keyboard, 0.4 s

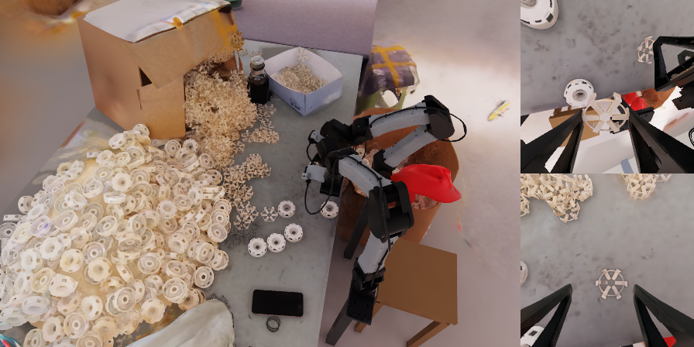R 223 1083 924, -52 83 20, 47 8 88, 84. L 255 1046 765, 10 95 30, 25 -32 91, 62. Camera 1162, 0 79 62, 100 0 0

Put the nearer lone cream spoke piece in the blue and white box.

R> f8 s1 L> d4 f23 s5 k7 q1 j3 x14
